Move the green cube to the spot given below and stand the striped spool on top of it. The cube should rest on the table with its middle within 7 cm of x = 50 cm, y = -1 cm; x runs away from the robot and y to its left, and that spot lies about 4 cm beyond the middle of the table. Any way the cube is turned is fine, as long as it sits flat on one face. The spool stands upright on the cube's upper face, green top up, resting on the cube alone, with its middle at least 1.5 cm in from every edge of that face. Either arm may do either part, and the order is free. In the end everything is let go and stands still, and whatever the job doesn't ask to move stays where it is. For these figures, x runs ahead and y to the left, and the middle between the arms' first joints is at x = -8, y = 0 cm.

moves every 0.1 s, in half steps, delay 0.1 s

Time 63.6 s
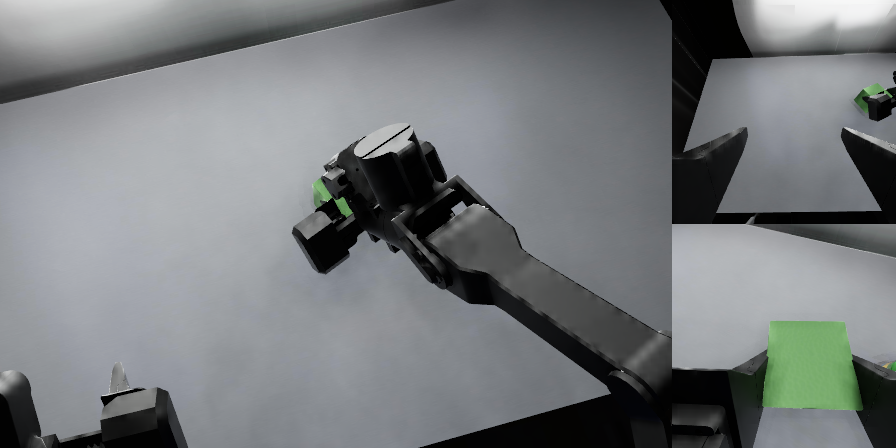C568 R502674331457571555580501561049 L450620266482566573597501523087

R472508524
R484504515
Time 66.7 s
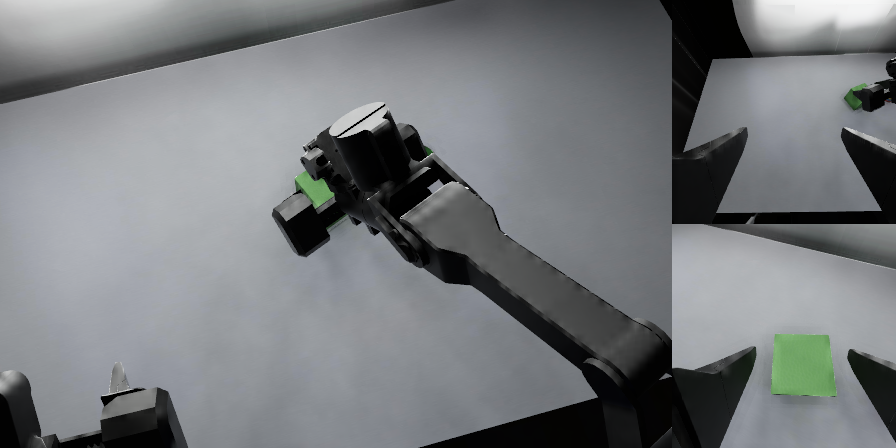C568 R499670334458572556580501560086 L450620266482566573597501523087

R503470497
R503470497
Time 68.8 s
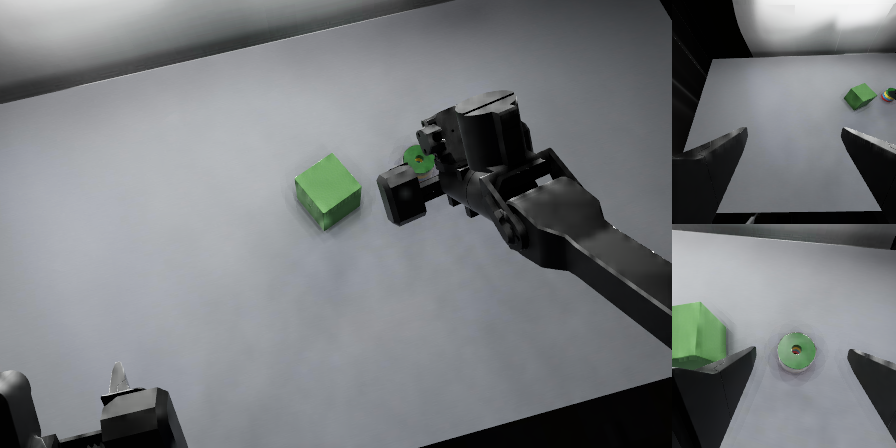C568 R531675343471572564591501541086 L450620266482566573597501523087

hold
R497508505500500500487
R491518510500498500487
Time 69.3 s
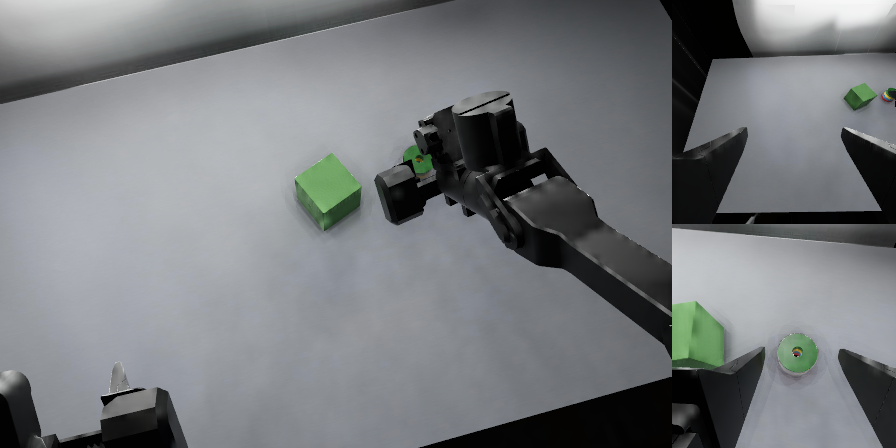C568 R531678344471572563591501541071 L450620266482566573597501523087

R491526512
R491526512
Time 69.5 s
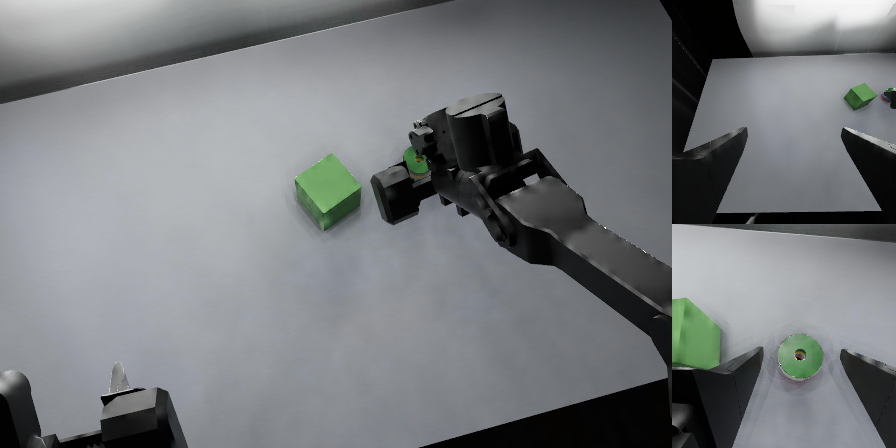C568 R530680346471572563591501541072 L450620266482566573597501523087

R493522511
R494512507502500500488
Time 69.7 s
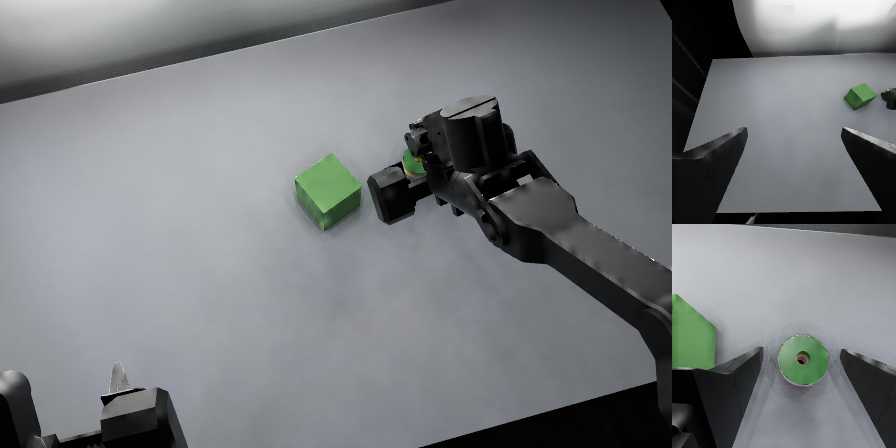C568 R529683347470572563591501542072 L450620266482566573597501523087

R497506505502500500488
R500504502500500500460
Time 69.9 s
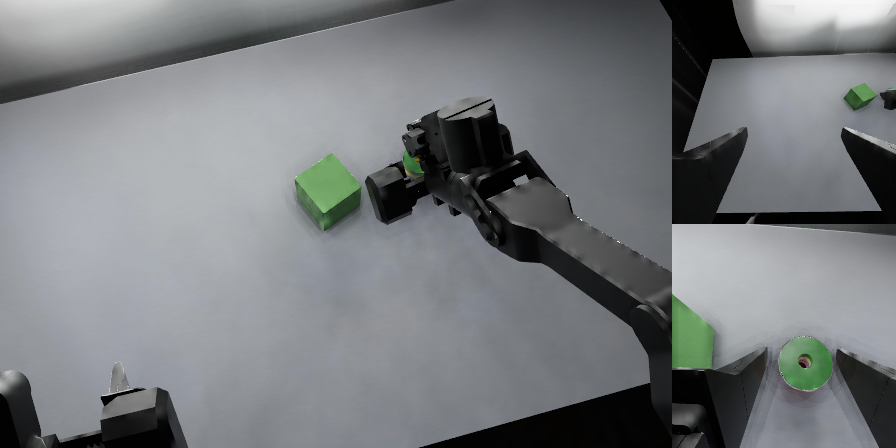C568 R528684347470571564591501542060 L450620266482566573597501523087

R500504500500500500460
R500502500500500500460
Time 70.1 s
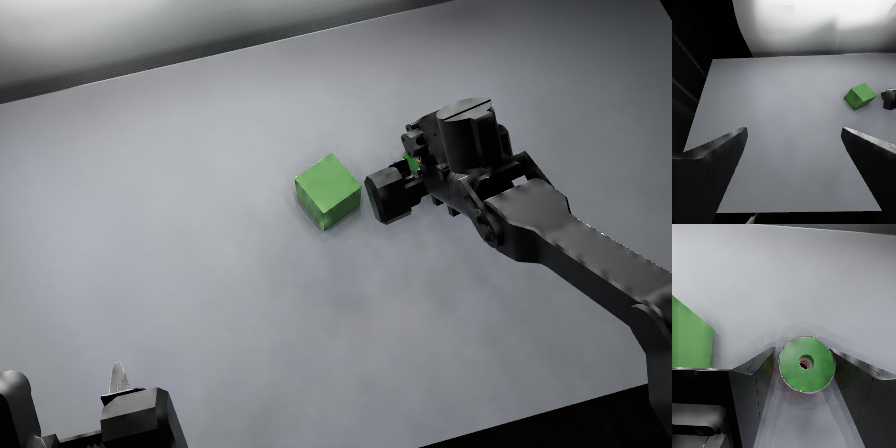C568 R528684348470571564591501542043 L450620266482566573597501523087

R500500500500500500463
R500500500500500500463
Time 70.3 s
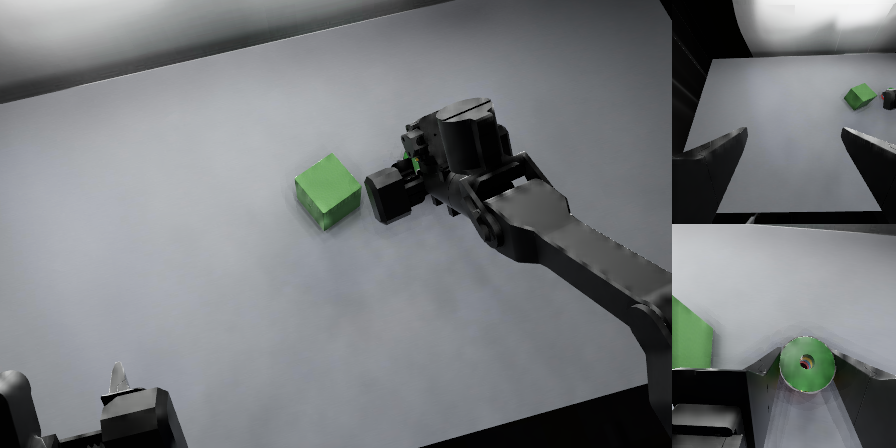C568 R528684348470571564591501542037 L450620266482566573597501523087

R500500500500500500463
R500488500
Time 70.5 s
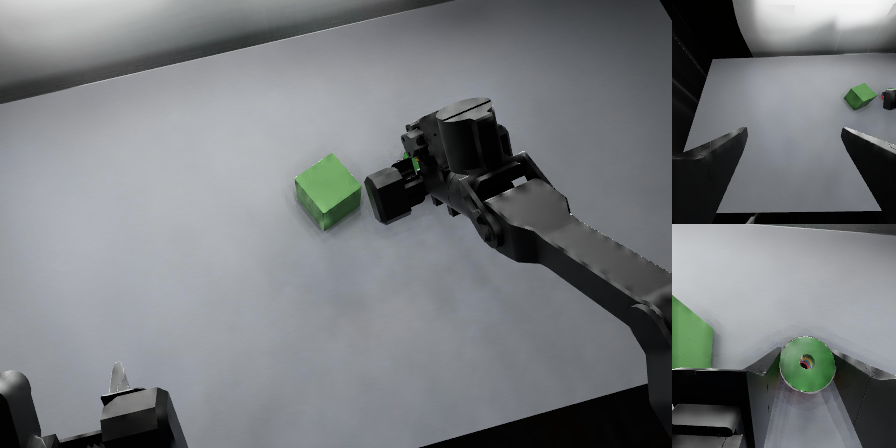C568 R528684348470571564591501542037 L450620266482566573597501523087

R500476500
R500468500
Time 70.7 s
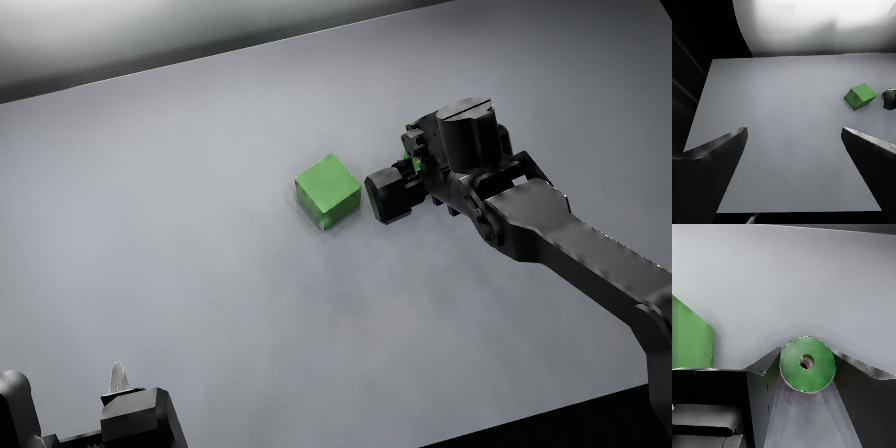C568 R528683347470571563591501542037 L450620266482566573597501523087

R500466502
R500468502
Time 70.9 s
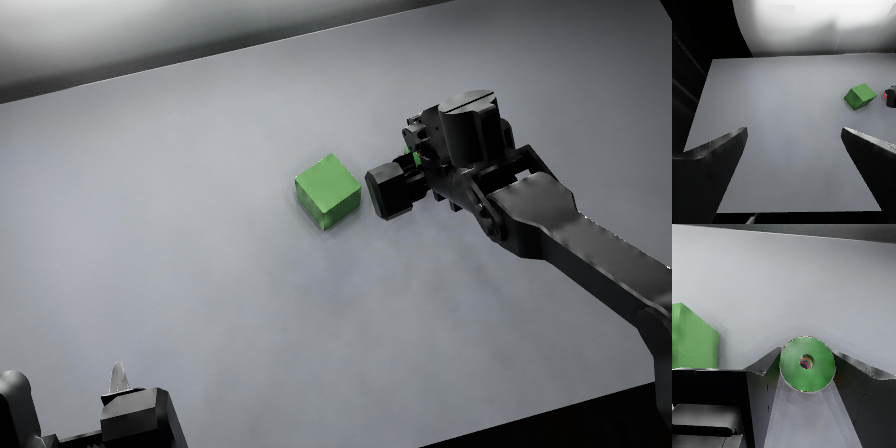C568 R528680348470571563591501542037 L450620266482566573597501523087

R500476500
R500474500
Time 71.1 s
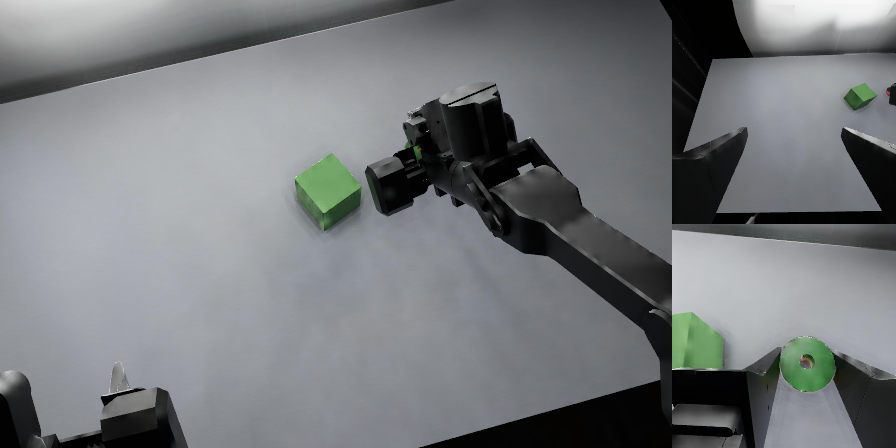C568 R528677348470571563591501542037 L450620266482566573597501523087

R500472500
R500468500
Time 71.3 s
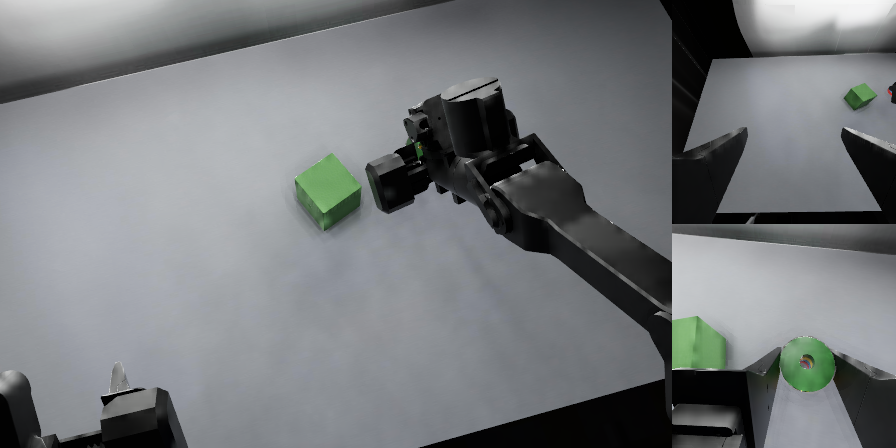C568 R528675348470571563591501542037 L450620266482566573597501523087

R500466502
R500468502
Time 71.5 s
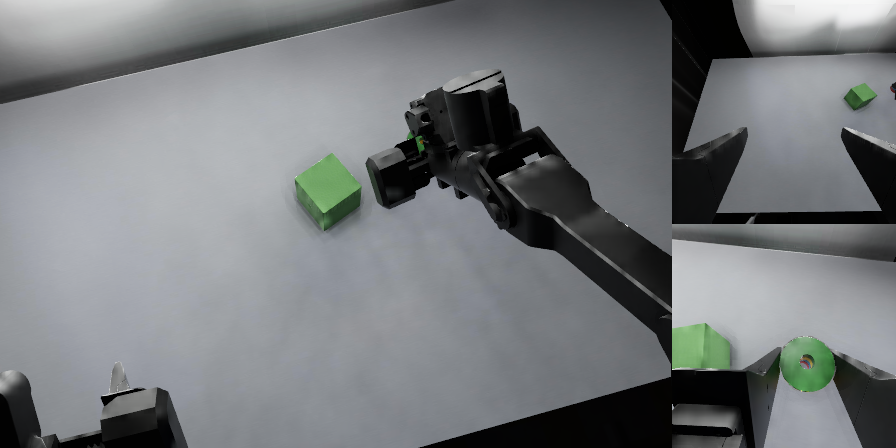C568 R528672348470571563591501542037 L450620266482566573597501523087

R500474500
R500488500
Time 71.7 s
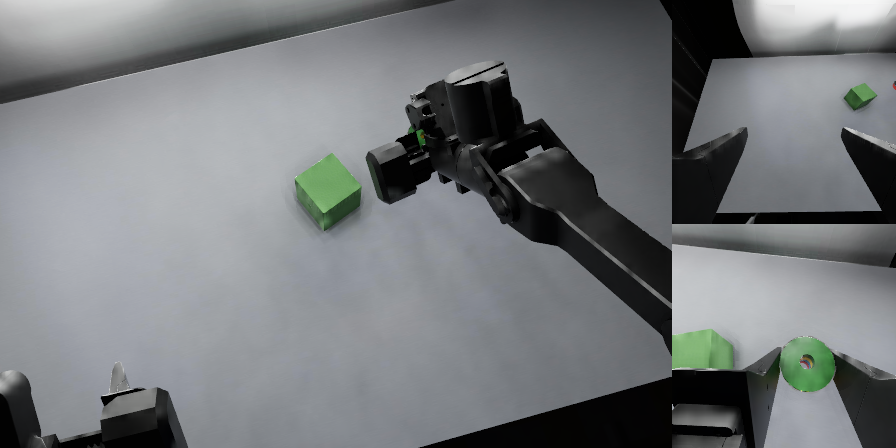C568 R528669348470571563591501542037 L450620266482566573597501523087

R500496500
hold
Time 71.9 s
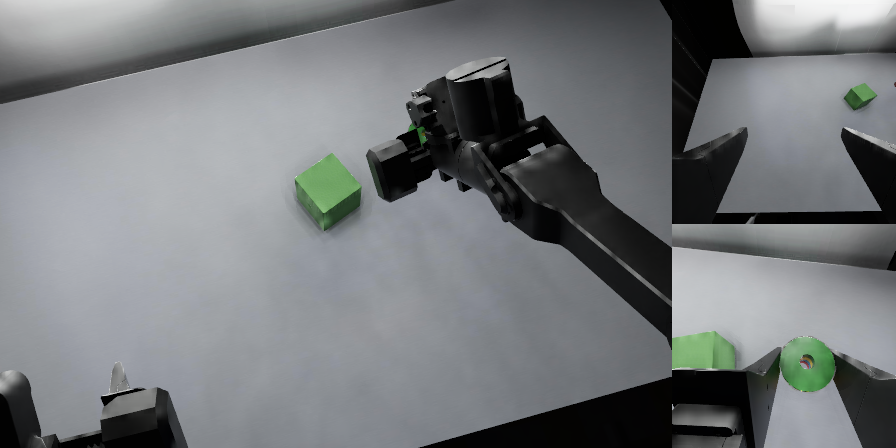C568 R528668348470571564591501542037 L450620266482566573597501523087

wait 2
R461494491500492500490
R376482460500476500490
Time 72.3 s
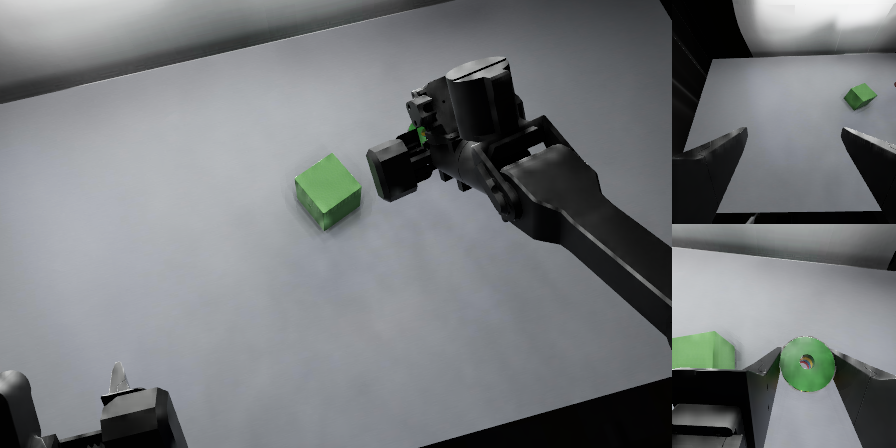C568 R527668348470571563591501542037 L450620266482566573597501523087

R312470427500464500490
R335474427500468500490
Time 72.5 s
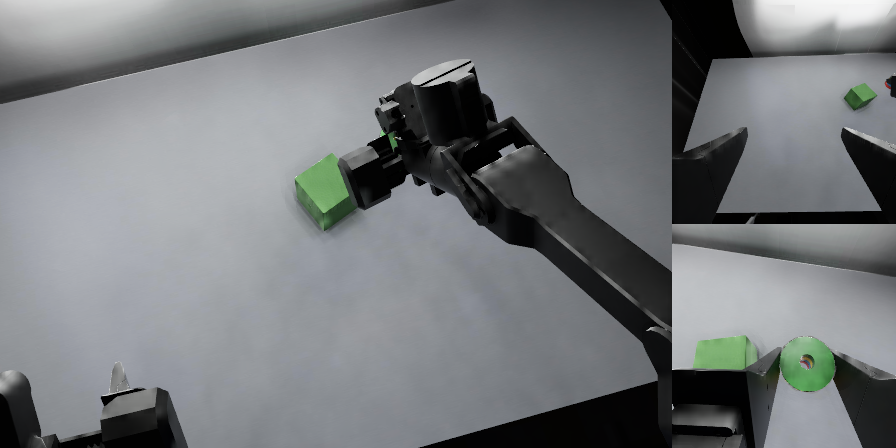C568 R513666343464571560586501551037 L450620266482566573597501523087

R425488463500484500490
R489500495
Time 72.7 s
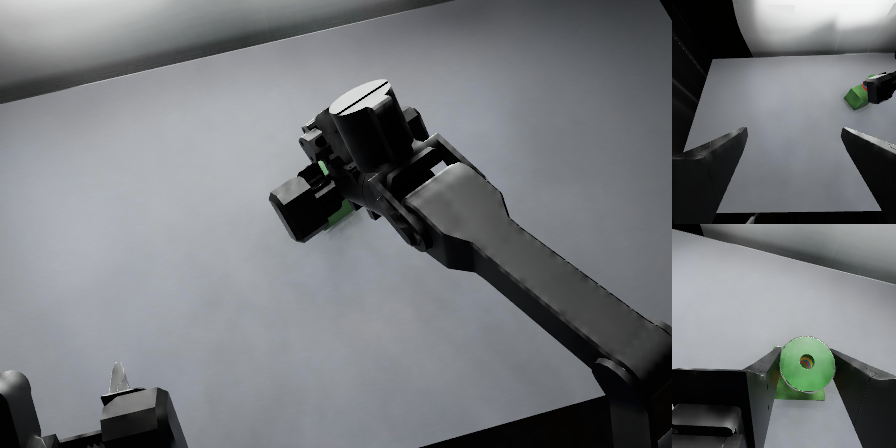C568 R497664336457571556580501560037 L450620266482566573597501523087

R507502504
R502502500
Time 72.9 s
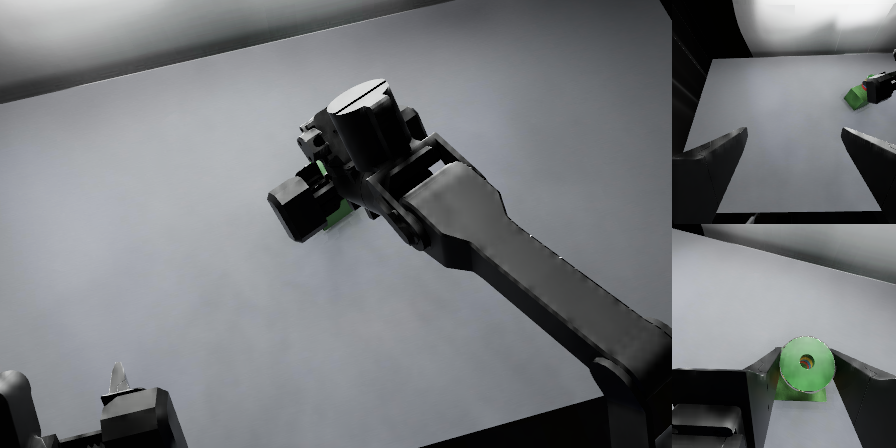C568 R498664336458571556580501560037 L450620266482566573597501523087

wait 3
R498512501
R498520501
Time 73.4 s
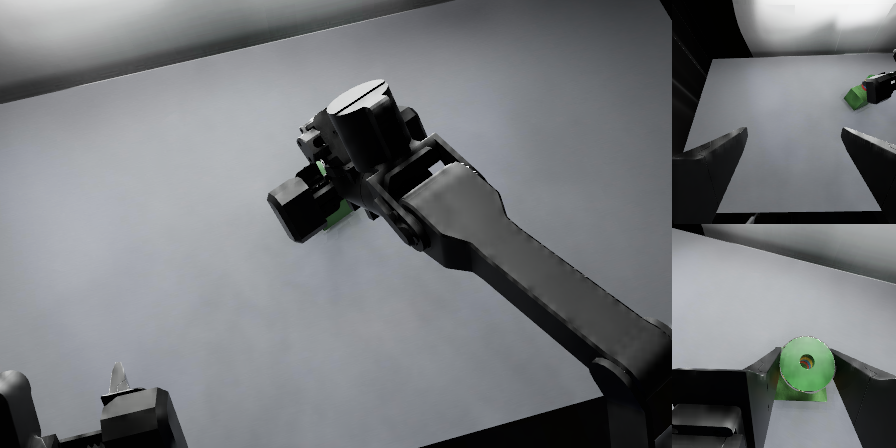C568 R498664336458571556580501560037 L450620266482566573597501523087

R498524501
R498518501
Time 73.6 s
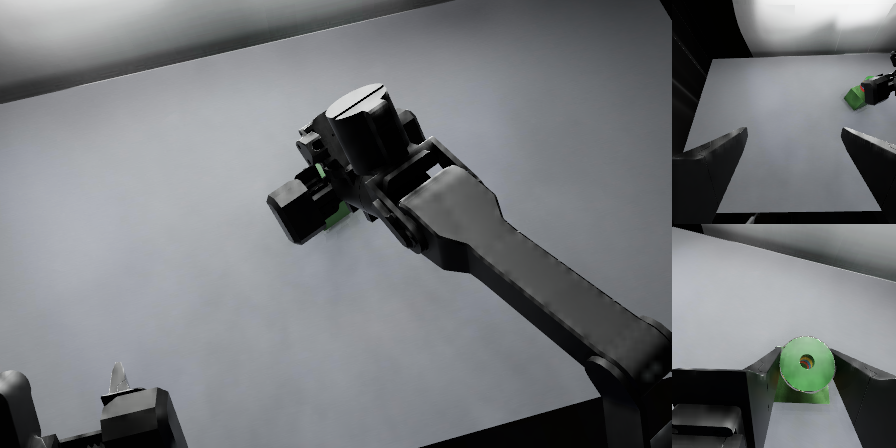C568 R497666336458571556580501560037 L450620266482566573597501523087

R498514500
R500512500
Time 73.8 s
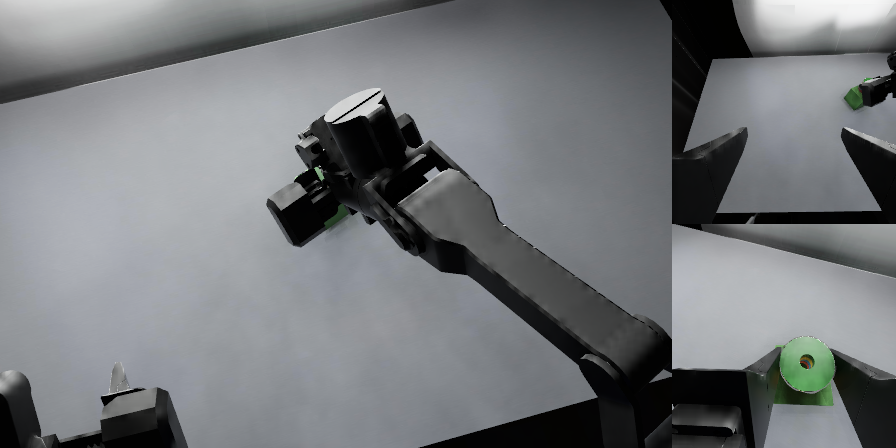C568 R497668336457571556580501560037 L450620266482566573597501523087

R500510500
R500506500
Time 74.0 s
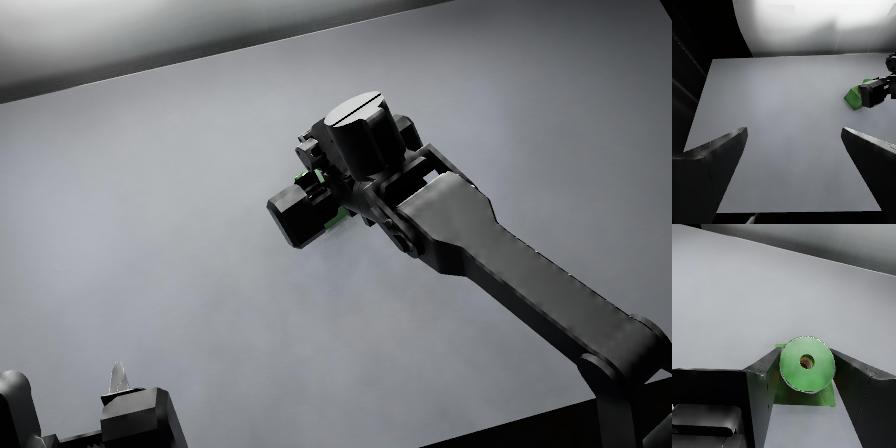C568 R497669336457571556580501560037 L450620266482566573597501523087

R500502500500502500524
R500502500500502500524
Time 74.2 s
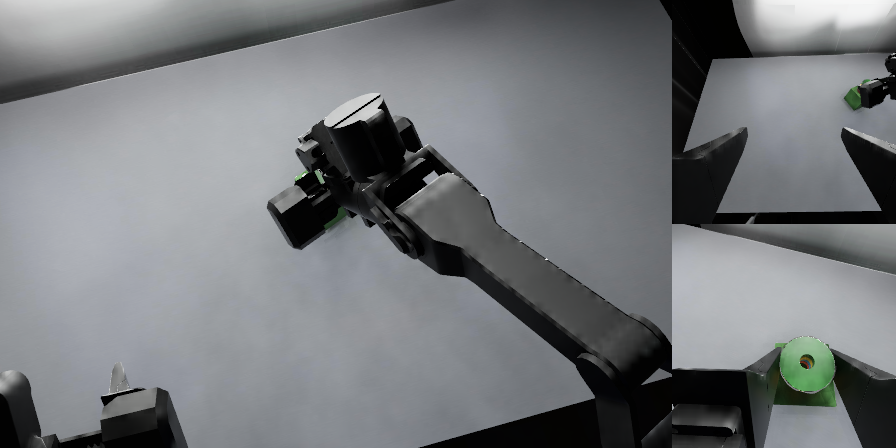C568 R497669336458571556580501560038 L450620266482566573597501523087

R500502500500500500522
hold
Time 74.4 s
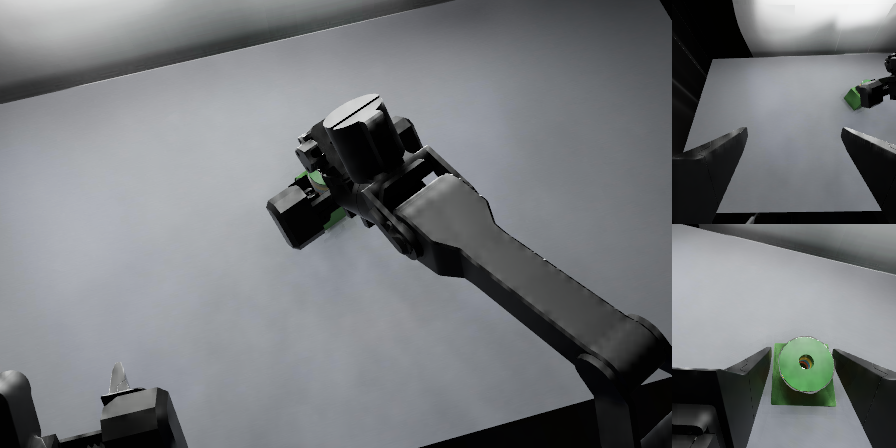C568 R497669336458571556581501559059 L450620266482566573597501523087

hold
hold
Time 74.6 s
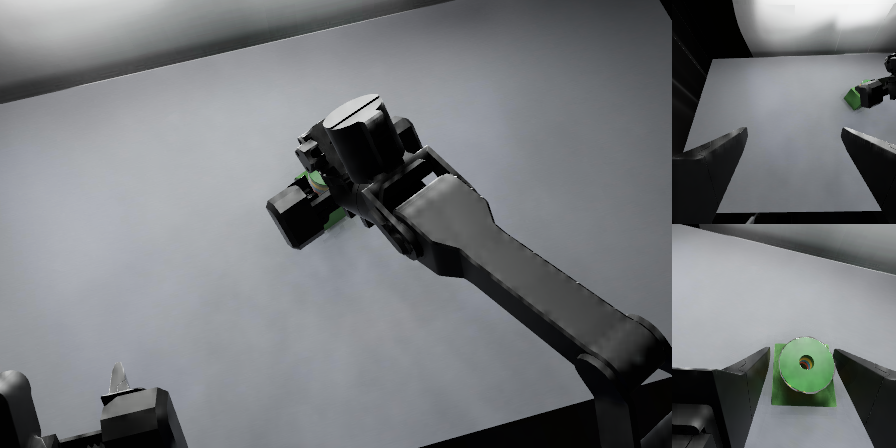C568 R497669336458571556580501559059 L450620266482566573597501523087

hold
hold
R503488497500500500527
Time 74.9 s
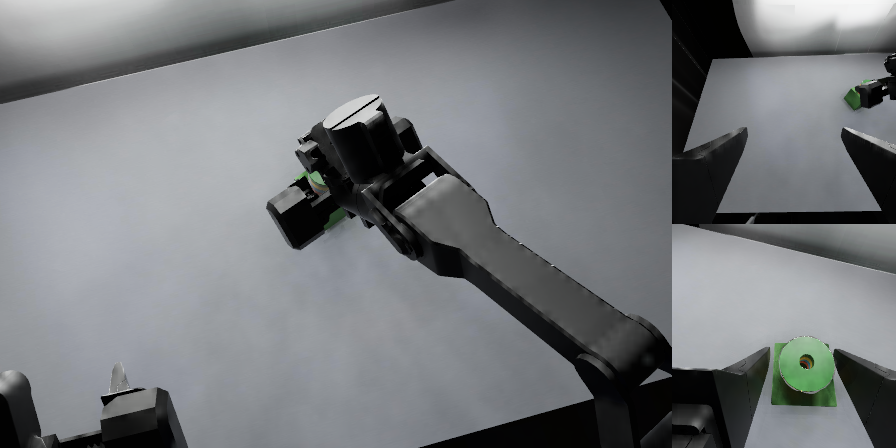C568 R497670336458571556580501559059 L450620266482566573597501523087

R503474495500500500527
R505468495500500500514
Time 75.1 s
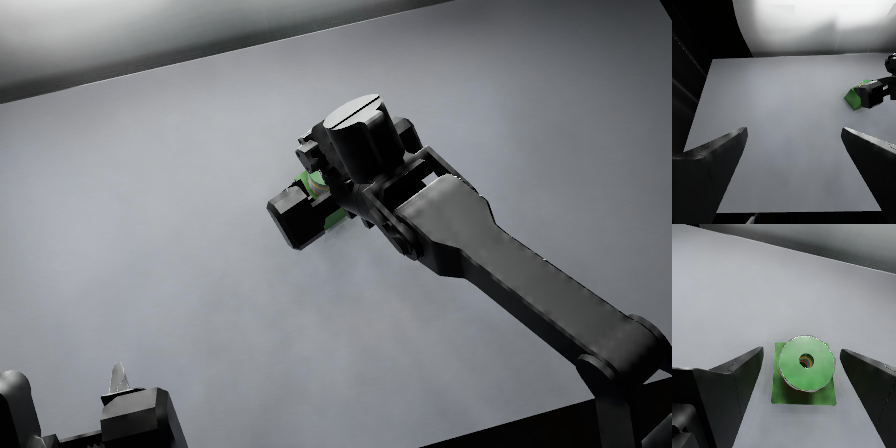C568 R497669336458572556580501559080 L450620266482566573597501523087

R504468493
R506472493
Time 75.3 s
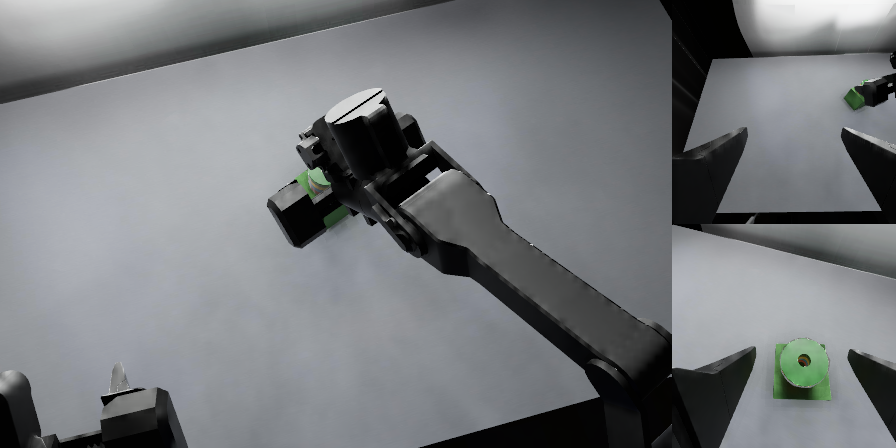C568 R498666335458572556580501559086 L450620266482566573597501523087

R501480496
R500492500
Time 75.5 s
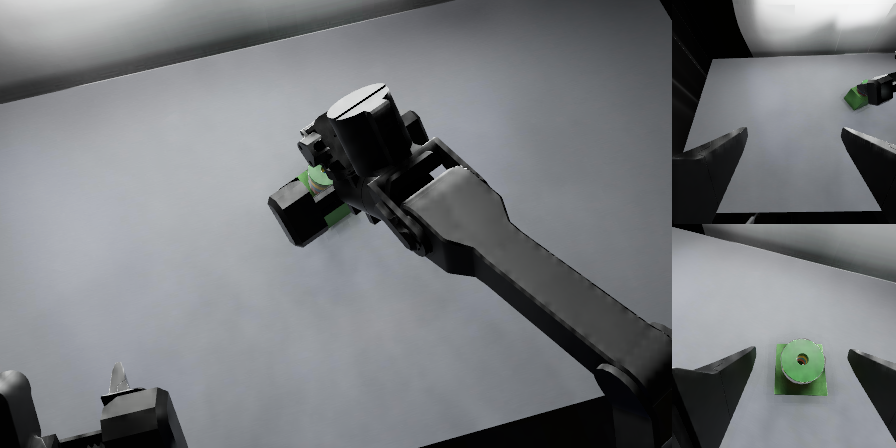C568 R498663335458572556580501559086 L450620266482566573597501523087

hold
hold
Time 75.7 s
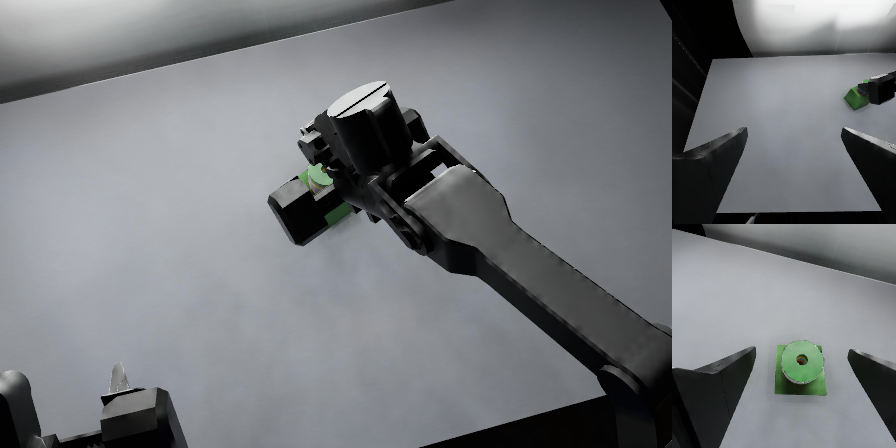C568 R498663335458572556580501559086 L450620266482566573597501523087

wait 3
R517492504500504500500
R565468512500512500500
R626444514500522500500
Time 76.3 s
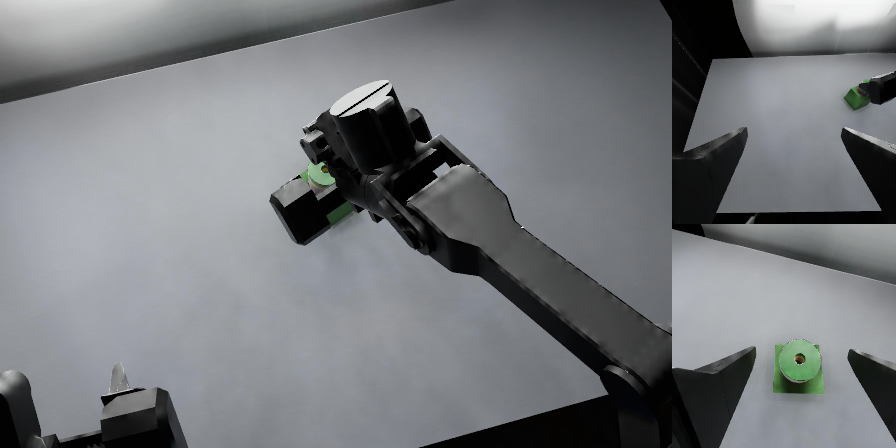C568 R501661335459572556581501558086 L450620266482566573597501523087

R679430509500530500500
R701428493500534500500
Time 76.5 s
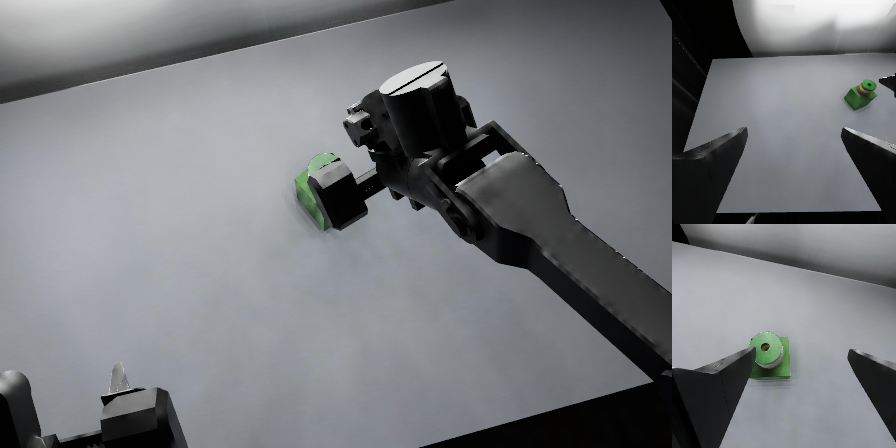C568 R515655337464572560586501551086 L450620266482566573597501523087

R700438473500536500500
R681452458500534500500
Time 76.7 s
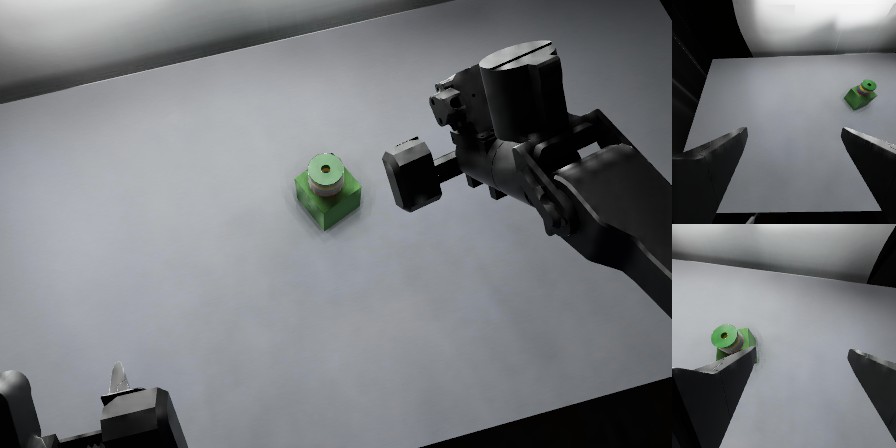C568 R536647336472571564592501540086 L450620266482566573597501523087

R640466456500526500500
R586480467500516500500
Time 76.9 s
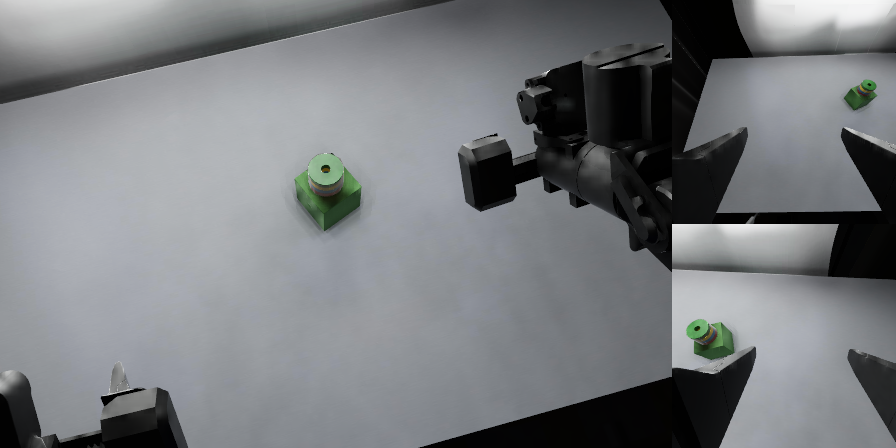C568 R553642332479571567596501529086 L450620266482566573597501523087

R532492485500506500500
R507498498
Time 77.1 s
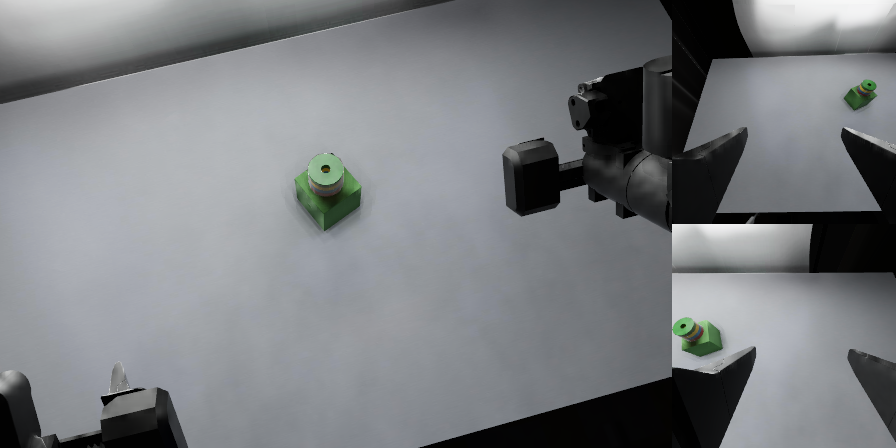C568 R560640329482571568597501525086 L450620266482566573597501523087

hold
hold
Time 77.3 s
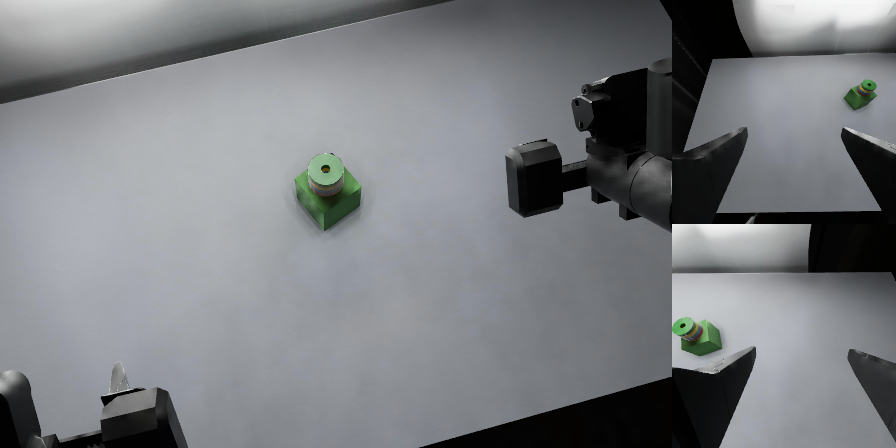C568 R560640329482571568597501524086 L450620266482566573597501523087

hold
hold
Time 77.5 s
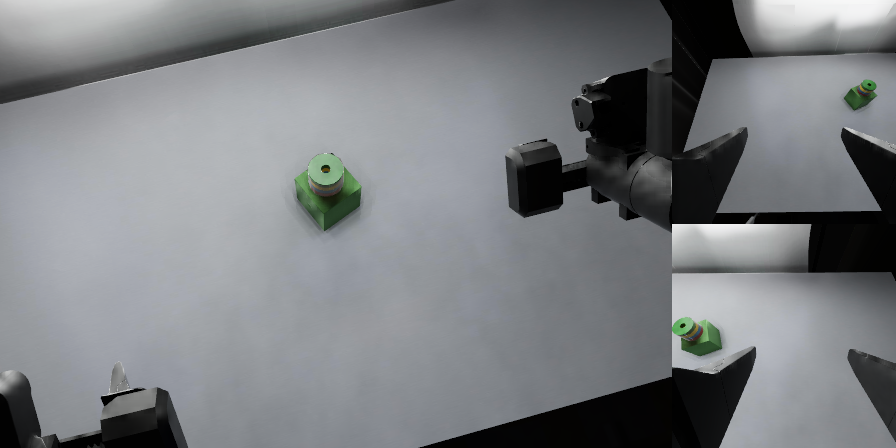C568 R560640329482571568597501524086 L450620266482566573597501523087

hold
hold
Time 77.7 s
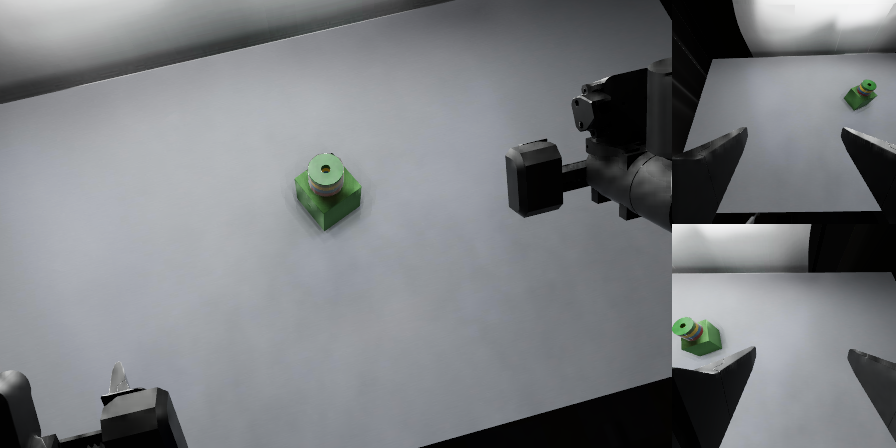C568 R560640329482571568597501524086 L450620266482566573597501523087

hold
hold
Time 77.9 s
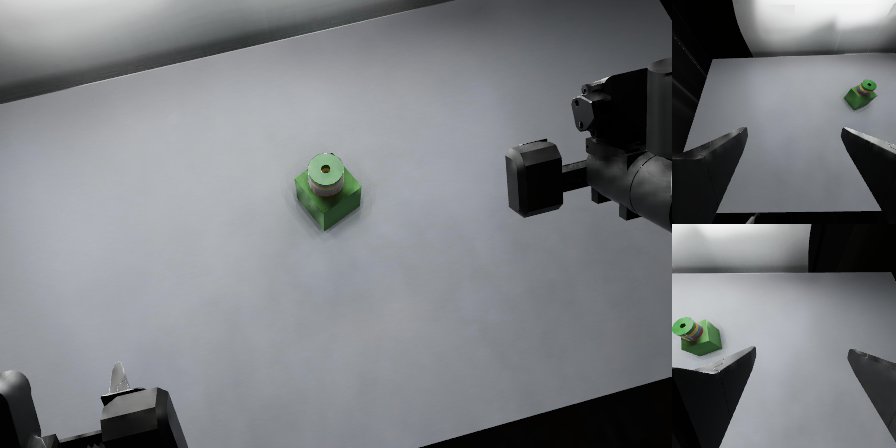C568 R560640329482571568597501524086 L450620266482566573597501523087

hold
hold
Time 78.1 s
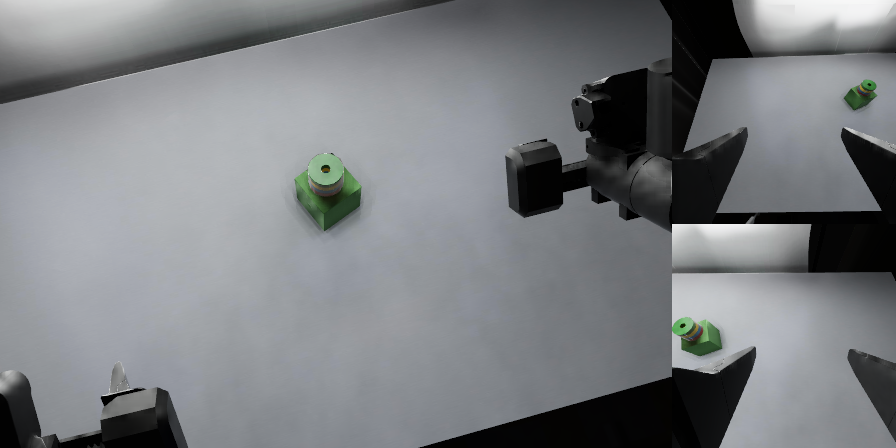C568 R560640329482571568597501524086 L450620266482566573597501523087

hold
hold
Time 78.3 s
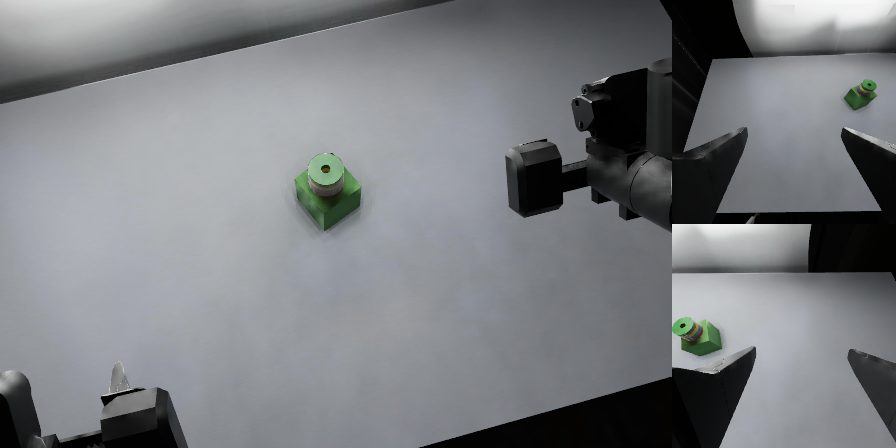C568 R560640329482571568597501524086 L450620266482566573597501523087

done
